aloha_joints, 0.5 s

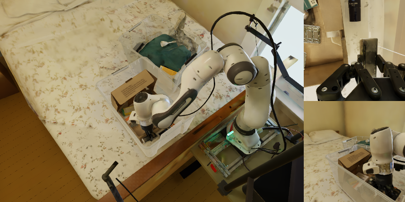R joints 24 27 36 -118 -5 133 -27, 256 501 61, -23 2 -97, -97 1 23, 36. Camera -135 754 1262, 42 -29 -86, -56 -83 0
[0.427, 0.465, 0.622, -2.061, -0.085, 2.325, -0.468, 0.41]

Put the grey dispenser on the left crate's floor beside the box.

[0.424, 0.496, 0.621, -2.088, -0.115, 2.373, -0.473, 0.00]
